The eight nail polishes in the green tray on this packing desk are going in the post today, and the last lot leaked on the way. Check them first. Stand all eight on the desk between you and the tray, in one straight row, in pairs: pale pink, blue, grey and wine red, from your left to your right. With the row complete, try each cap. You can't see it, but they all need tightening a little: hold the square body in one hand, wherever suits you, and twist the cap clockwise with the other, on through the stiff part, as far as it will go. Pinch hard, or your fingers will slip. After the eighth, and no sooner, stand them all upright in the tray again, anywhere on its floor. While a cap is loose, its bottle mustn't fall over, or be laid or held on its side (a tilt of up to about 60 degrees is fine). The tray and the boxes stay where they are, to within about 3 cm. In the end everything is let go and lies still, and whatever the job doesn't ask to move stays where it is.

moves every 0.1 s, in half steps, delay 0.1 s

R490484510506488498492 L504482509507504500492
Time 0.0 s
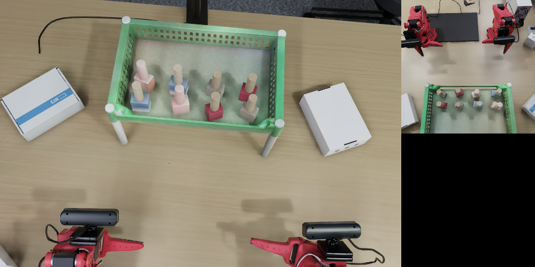C570 R545699270500591542598509481116 L454700277499591542401495509116

R480466523515474496492 L512468516512510499493
R462434543528458497476 L521438534526516498476
R449410556535450496480 L527414550535520496480
R444400559540452497468 L530404553539518496468
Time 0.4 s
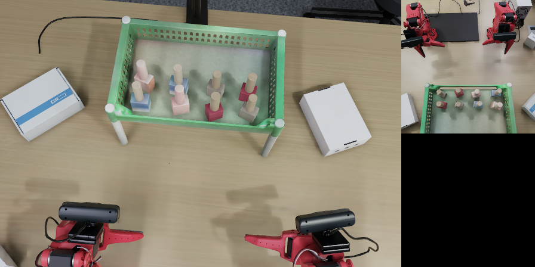C570 R539691275492586550600508503097 L457689282503584555401494515097

R444400559542456496478 L531404552540516493479
R444400562540462497468 L531404554538514491469
R442402563540466500478 L531406554537512492479
R441420574533474500478 L534424569530510493478
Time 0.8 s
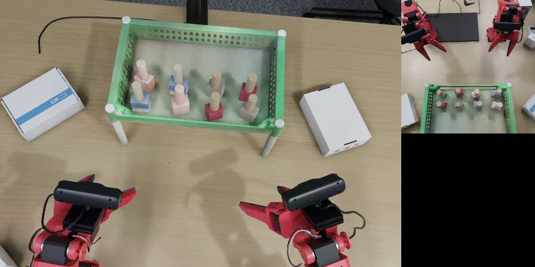C570 R527669290474568568593498537054 L463665295514561578403492523055

R440438587526482501488 L538442587522508493488
R444462595516490501493 L537470592509508496493
R448476597508494501500 L537488592503506498500
R462486569506496501500 L528498567
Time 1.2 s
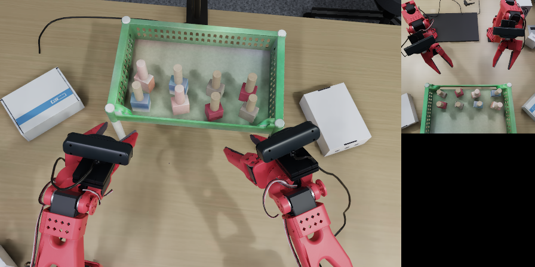C570 R516662307469562572590495544042 L469657313518552583404492526043

R474484542507496502500 L521498542
R486488518 L513498518
R494494502 L508504504
R498494497 L506504498
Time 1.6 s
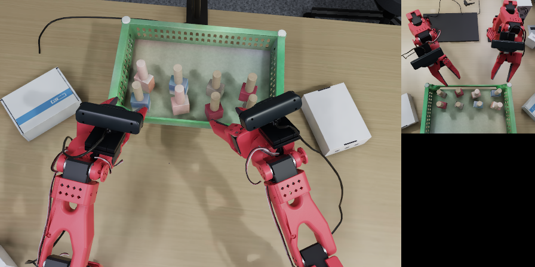C570 R512661316468560573589494544042 L471656321519551584404492527043

R498494497 L506506498
R498496497 L506506498
R498496497 L506504498
R499494498 L506504498
L504502499
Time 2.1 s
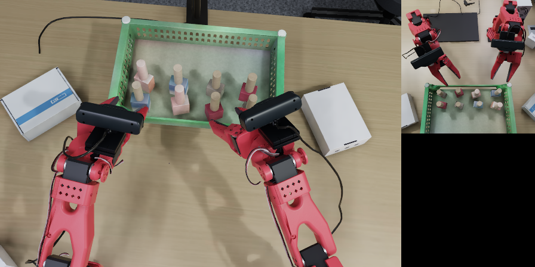C570 R512661316467560573589494545042 L472656321520551584404492527043

hold
hold
hold
R491508514 L505510516
R483516530 L510518533
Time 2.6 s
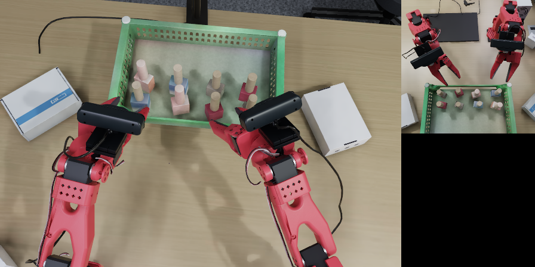C570 R511660316467558574589494545042 L472657322520551583404492528043

R474526539503498500500 L516522541498502501500
R469520538511496504500 L520516543
R475512524511496504500 L518510527502504499500
R484504509507498502500 L514500509
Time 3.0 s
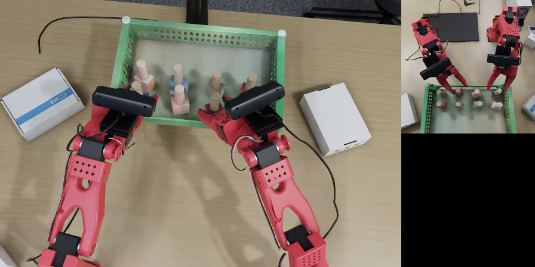C570 R507665323465557574588493547042 L476662329521553582405492529043

R494502505504498502460 L508496504503502500460
R498500504501500502460 L502500503501500502460
R500502503500500500472 L500498500500500500471
R501500502500500500485 L498498501500500500488
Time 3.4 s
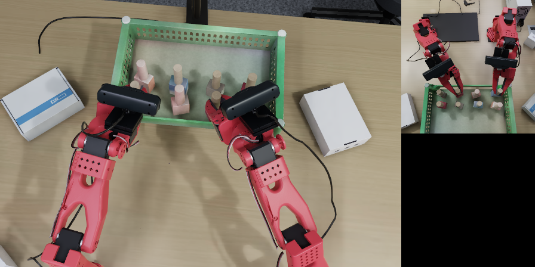C570 R505665324463554576588493547015 L477662330522553582405492531013

R501500502500500500485 L498496501502500499488
R501500502500500500485 L498496501502500499488
hold
hold
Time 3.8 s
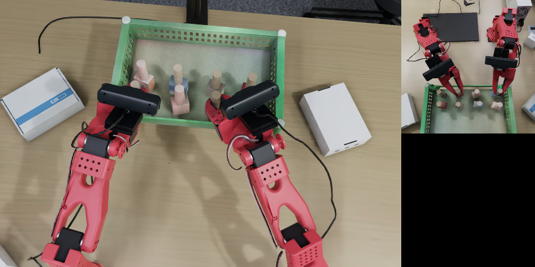C570 R505665324463554576588493547015 L477662330522552582405492531013

hold
hold
R502484499505500504490 L500484500
R500468497510500507490 L499470498
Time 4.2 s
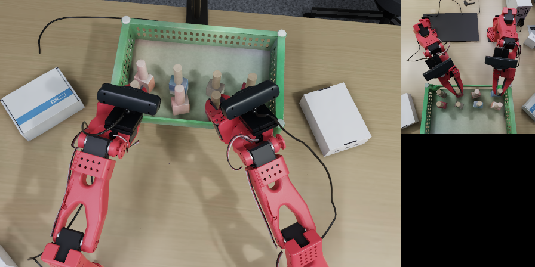C570 R505665324463554576588493548015 L477662330522553582405492531013

R504446492519500508490 L498446494507500500490
R506422488527500512490 L498426494515500496490
R541428464520508510490 L517436462510510497490
R576448441508514504490 L536454428504520499490
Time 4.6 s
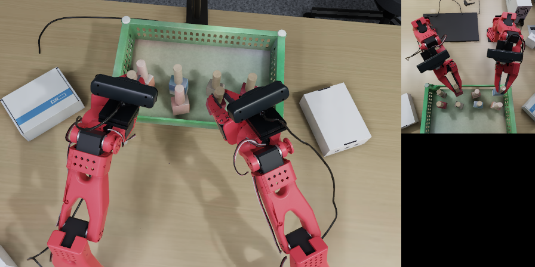C570 R506656321461545580588493547015 L477651328524549584405492532013

R586484425501518502490 L546484408502528499490
R583514420498518501490 L542510403498528501490
R578540421494520499490 L541544412495530504490
R575552426492522499490 L537558420497530502490
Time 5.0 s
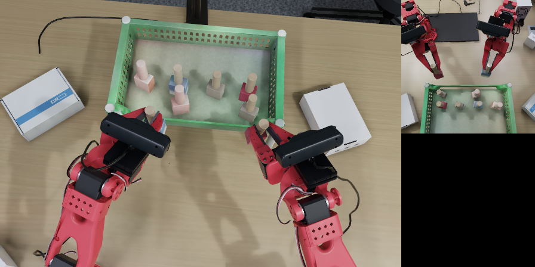C570 R526654302473544585594493534015 L488651307542549576415492553013

R568564431488524497490 L530570427495528504490
R568572431483528498490 L530576430495530504490
R555588444484526499490 L522586449497522502490
R542596456489522498490 L515594466498516501490
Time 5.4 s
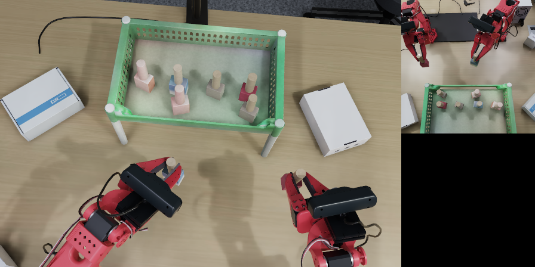C570 R539669288489552585598493517015 L494667293555552565428491568013

R523598478492512499490 L507592482498508501490
R506592495 L501582494
R501586502490502500490 L499576498
R501578502483502500490 L500578497
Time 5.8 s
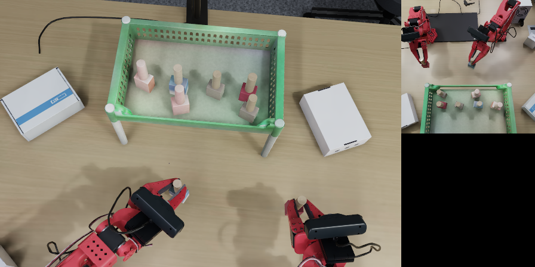C570 R542687285494558581599493512015 L495683291558551564430491571013

R501550502490502500490 L499556496
R503528500 L499528496
R502510503 L502508499
hold
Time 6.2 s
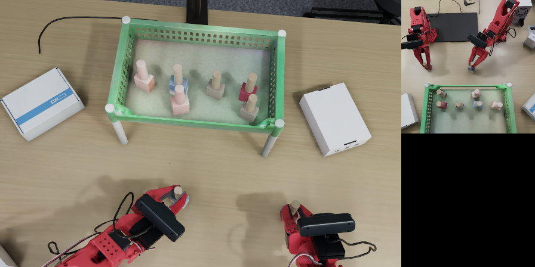C570 R542696285494563577599494512015 L495693291557552563430491571013

hold
hold
R503502500500502500517 L500502500500500500520
R502502499500502500517 L500502500500500500520
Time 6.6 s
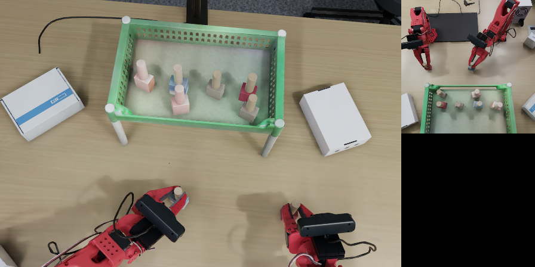C570 R542696285495562578599494512016 L495693291557552563430491571015

R500502500500500500514 L500500500500500500515
hold
hold
hold
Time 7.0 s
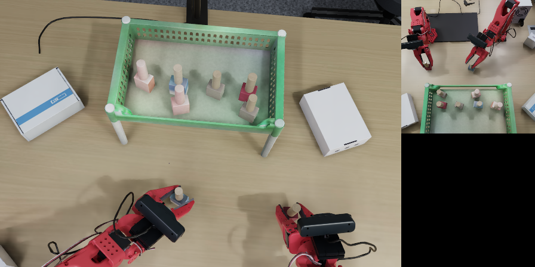C570 R542697285495563578599494512031 L495692291558552563430491571031

hold
R505488494496504501500 L492490503500496500500
R512478489493508500500 L483478508500492500500
R512466479490506500500 L477464500500492500500
R507456470487504500500 L473456490500494500500
R484438505501490502500 L480440513500488500500
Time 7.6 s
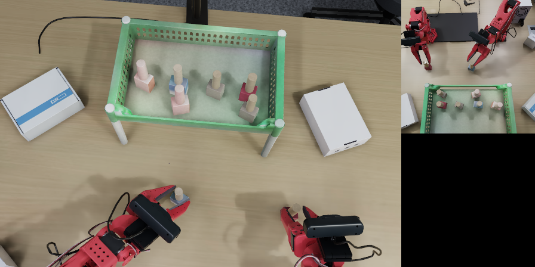C570 R544690281498567574600494508031 L492686289556553564429491570031

R464426539511478502500 L487426540500482500500
R457414552517476502507 L488416551502480499507
R456408558518480504507 L488414554500480500507
R455414566516482505507 L488418561500480500508
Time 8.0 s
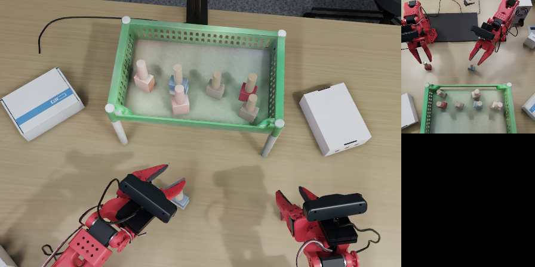C570 R538675289489562578598494519035 L490671297550552570422491562035

R455420574516486505500 L489422568502480499505
R455448584511490504500 L489450578500480500500
R458472591507492502500 L489470588500480500500
R472488569 L490490567498486501500
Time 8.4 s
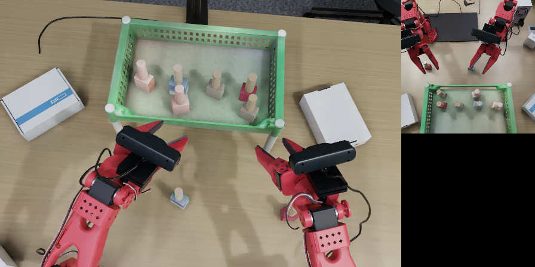C570 R529663309480555581596494528040 L489658315539552576414492550041

R480490543 L490492543500490500500
R487494520 L491498522500494500500
R494500505 L492502509
R497500500 L492502503
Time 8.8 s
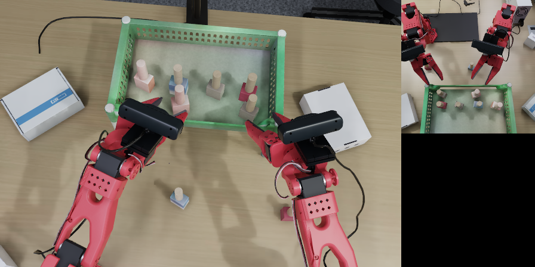C570 R527661314479553582596494528040 L489657320537552577412492547041

R494502499 L492502503
R494502499 L492500503
R496502498 L494500502
R497502500
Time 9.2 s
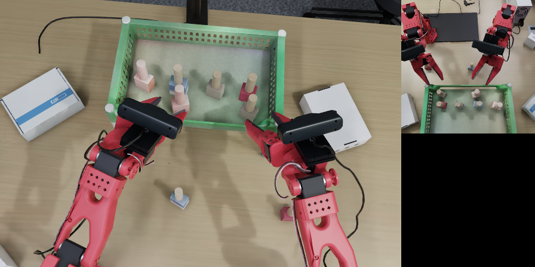C570 R526661314479553582596494529040 L488657320536552578412492546041

hold
hold
hold
hold
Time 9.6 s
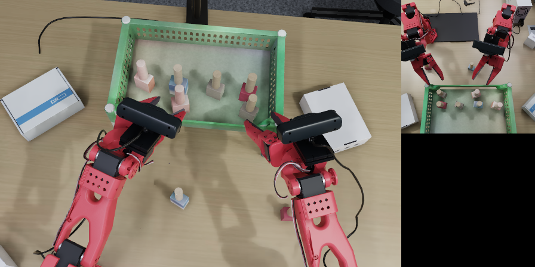C570 R526661314478553582596494529040 L488657320536552578411492546041

R494510515 L509508516
R488518531 L517518530
R481522542500498500500 L529522536500504500500
R475516544503496500500 L538518537502506499500
R480508527 L531510522502506499500
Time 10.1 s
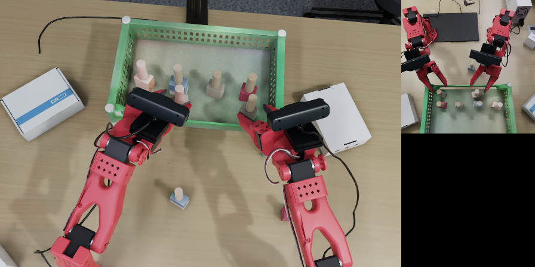C570 R522666322477555580595494531040 L492662328535553577411492546041

R487500512503496500500 L524500502503508500500
R494498505503498500460 L515498496500506500460
R497500502502498499460 L510506497498504501460
R500498500502500499473 L509504496498504501472
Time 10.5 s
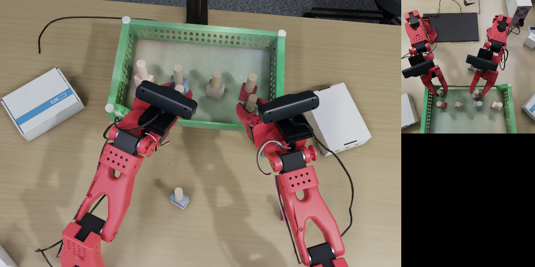C570 R521666323476554580594494532021 L494661329537551577412492547022

R501500502502500499486 L506502495498502501486
R501500502502500499486 L506502495498502501486
R501498502503500500486 L506502495498502501486
L506502498
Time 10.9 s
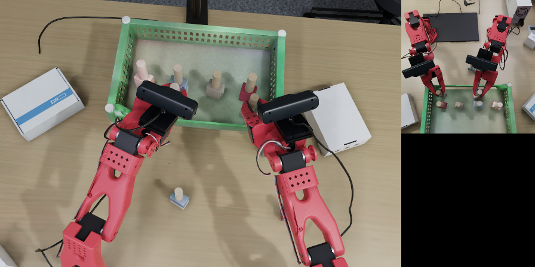C570 R520666323476554580594494532015 L494661329537552577412492548015

L506502498
L503500498
hold
hold
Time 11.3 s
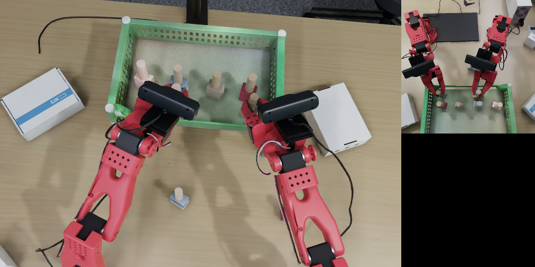C570 R520666323476554581594494532015 L495661329538552577413492548015

hold
R500484500 L500486497502500499490
R502470499 L500470497503500498490
R502444496506500501490 L496442495517500492490
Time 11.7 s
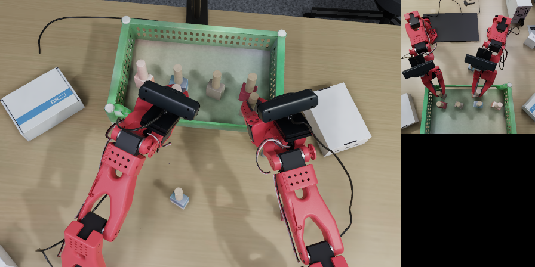C570 R520666324476555580594494532015 L495661328538554575413492549015

R501424494512500503490 L491418492531498484490
R482434463510492503490 L453422468523490488490
R463450430504480502490 L420442450511482494490
R454486412500474500490 L406478441504476499490
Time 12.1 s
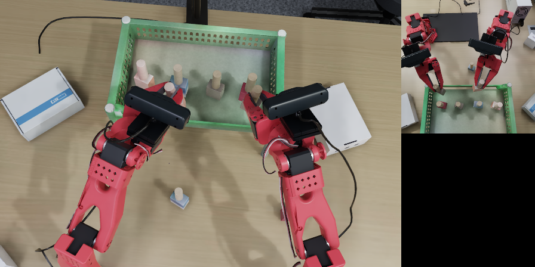C570 R518654319472551582593494536015 L490649322539544581412492547015

R457512410500472500490 L405502436504474499490
R460546417495472496490 L415530436500474500490
R464560425495472496490 L417546440496472501490
R469570428495474496490 L425560444491472502490
